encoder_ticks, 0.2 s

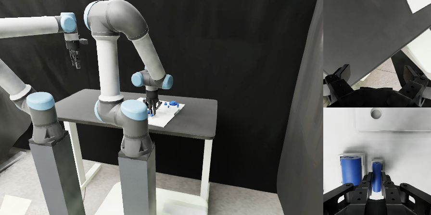R joints -197 -88 142 -144 -90 -6, 372 -220 40, 0 0 -100, -19 -98 0, 13. L joints -204 -118 115 -88 -89 18, 330 253 326, 2 1 -100, -67 -74 -3, 85. Camera -807 -576 585, 90 22 -38, 24 -97 -1
-188,1047,3660,411,1024,1983,13,-274,711,3356,1042,1037,2250,85

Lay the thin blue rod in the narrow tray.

-188,1047,3660,411,1024,1983,27,-274,711,3356,1042,1037,2250,85
